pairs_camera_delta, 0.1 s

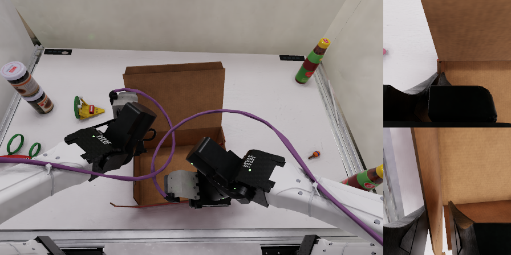R 47 177 621, -39 41 82, -7 -91 42, 25. L -164 39 666, -11 -24 97, 99 -8 9, 5. Camera 702, 4 -51 -86

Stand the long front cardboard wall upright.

R: position x=-6 y=-7 z=-4 rotation rx=-4.0 ry=-1.9 rz=-1.4 grip=-6 | L: grip=-5
